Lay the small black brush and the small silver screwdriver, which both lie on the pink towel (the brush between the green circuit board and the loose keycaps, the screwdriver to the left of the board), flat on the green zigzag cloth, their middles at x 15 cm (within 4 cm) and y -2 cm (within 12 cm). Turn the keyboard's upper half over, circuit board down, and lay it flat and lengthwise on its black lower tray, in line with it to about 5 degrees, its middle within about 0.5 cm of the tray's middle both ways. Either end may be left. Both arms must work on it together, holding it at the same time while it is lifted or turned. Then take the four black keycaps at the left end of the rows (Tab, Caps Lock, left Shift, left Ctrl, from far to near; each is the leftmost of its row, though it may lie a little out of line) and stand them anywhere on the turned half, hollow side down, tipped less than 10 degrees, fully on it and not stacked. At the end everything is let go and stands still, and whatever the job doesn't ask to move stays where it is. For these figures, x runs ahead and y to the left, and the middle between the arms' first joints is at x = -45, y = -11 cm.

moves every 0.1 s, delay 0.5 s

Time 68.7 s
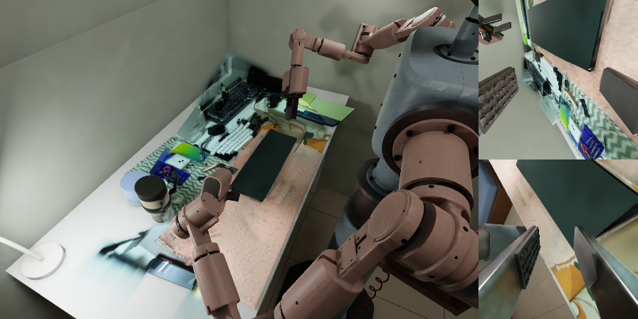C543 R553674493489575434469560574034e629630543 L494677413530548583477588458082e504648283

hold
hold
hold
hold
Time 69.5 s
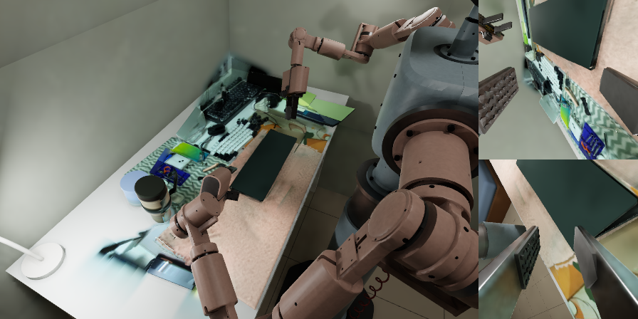C543 R553674493489575435467559574034e629630543 L494676412530548583477588458082e502646283

R496511501508511495500 L508510504488501506492
R496511500509511495500 L508510505488502507493
R498508500506507497500 L506506504491502505500
R497507500505506498500 L506506504491501504493
R497510501507510496500 L507509505489501505493
R498507500506507497500 L506506505492501504500
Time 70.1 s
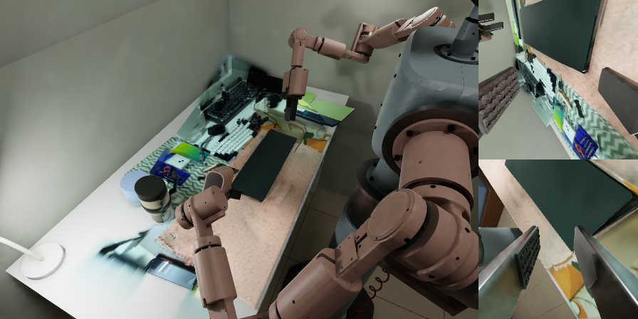C543 R552677493487581443479554581034e629630543 L496680413527559576474581447076e499644286

R497507500506507497500 L506506505491501504493
R496509501507510495500 L508509504488501505493
R497507500506507497500 L507506505492501505500
R498507500505506497500e493495500 L506505505493501504493
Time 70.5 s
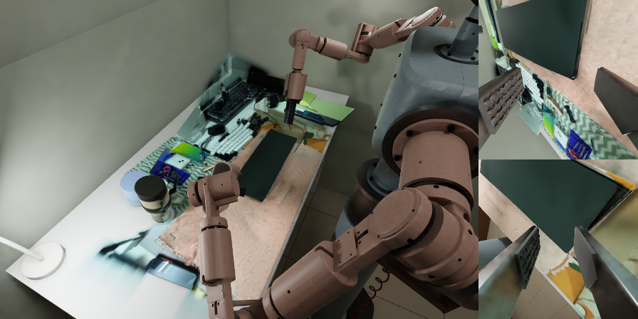C543 R551681493486587453494547588034e628630543 L499684414524572565469569435069e495641294

R498508500506508496500e491495500 L506507504490501504493e507504532
R497507501507507497500 L506506505490501504500e510507535
R496506500506506497505 L508505507492501503492
R497506500505506497505 L507505505493501503493
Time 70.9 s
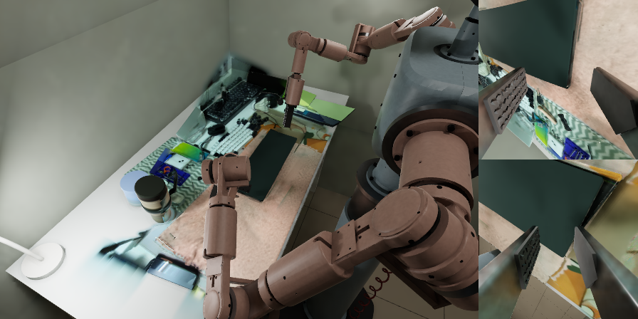C543 R550684494485592463507539592034e626630542 L501686416520581555464559427063e494639304

R498505499504506498500 L505505504494501503500e511505524
R498505499504505498500 L504504503494501503500e515508524
R499504500503503498500 L505503503496500501500
R498503499502503498500e494494501 L505503503496500501493
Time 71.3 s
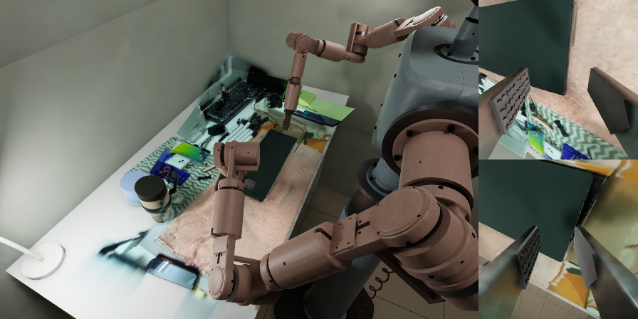C543 R549687494487596474521529594038e622629541 L504690417515590542461544419053e496640316

R498503500502504498500e494494501 L504504502495500502493e512505518
R498503501503503499500 L504503502496501502500e515508518
R499503500503503499500 L504502504497500501500
R499503499502503499500 L504503502497500501500
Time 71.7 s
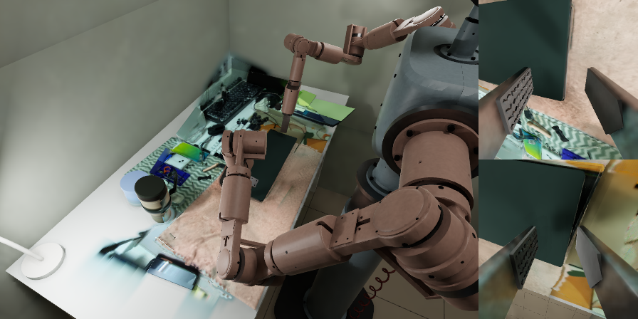C543 R549689494489597479527523593039e619630539 L505691418513593536458537417052e499641324

R499502499502503499500 L503502502497501501500
R499502500502502499500 L502502501497501501500e510503513
R499502500502502499500 L502502501497500501500e512505513
Re497494502 L502501502
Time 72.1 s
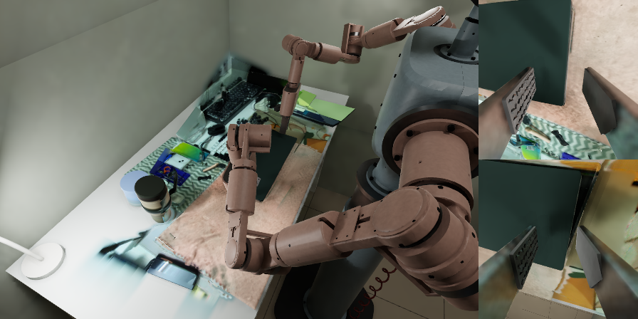C543 R548691494490598483533519592039e616629538 L506693418510595529458530415046e503642330

R500501500501501499500e497493503 L502501502499500501495
R499501501 L502502501498500501495
R499502500501502499500 L502502501497500501500
R499502500501503499500 L502501501
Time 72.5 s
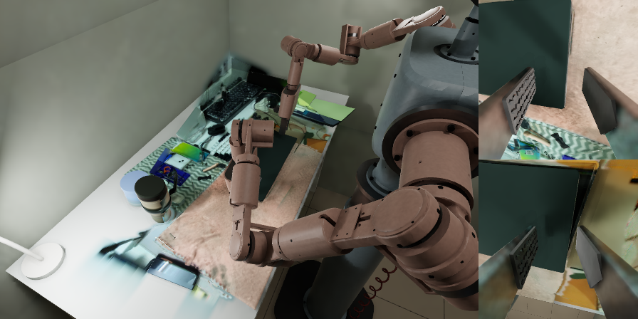C543 R548692494491599486536516592039e614629538 L506693419508596525457526414046e505642334

R499502500501502499500 L502501501498501501500e507502508
R499502500502502499500 L501502501498501501500e508501509
L502501502498500501500
R500501499501501499500 L502502501498500501500
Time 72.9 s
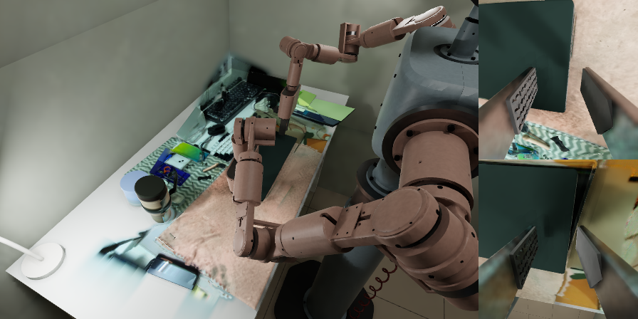C543 R548692494492599488539514591039e613628538 L508695419508597522457523413042e507642337

R500502500501502499500 L502501501498500501500
R499502500501502499500e496494501 L502501501498500501500
Re497494502
hold
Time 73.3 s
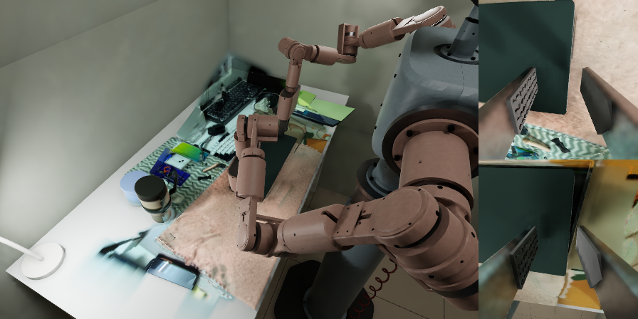C543 R547693494493599490541512590039e611628537 L508695419506598520456520412042e508642339

hold
hold
R500501499 L500501501
L500501502
